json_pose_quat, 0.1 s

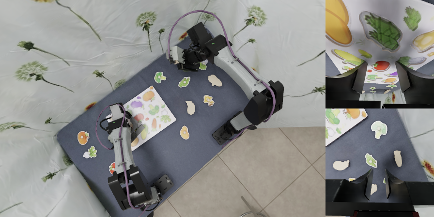R 371 -235 142, 31 44 -84, 82 -57 0, 30. L 332 110 16, 0 0 -100, 99 17 0, 73. Camera 211 25 964, 9 -7 -99, -63 -78 0
{"right": {"position": [0.371, -0.235, 0.142], "rotation": [0.127, -0.852, -0.444, -0.248], "gripper": 0.030}, "left": {"position": [0.332, 0.110, 0.016], "rotation": [0.001, 0.644, 0.765, 0.002], "gripper": 0.073}}

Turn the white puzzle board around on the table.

{"right": {"rotation": [0.127, -0.851, -0.444, -0.248]}, "left": {"position": [0.332, 0.112, 0.029], "rotation": [-0.003, 0.698, 0.716, 0.002], "gripper": 0.059}}
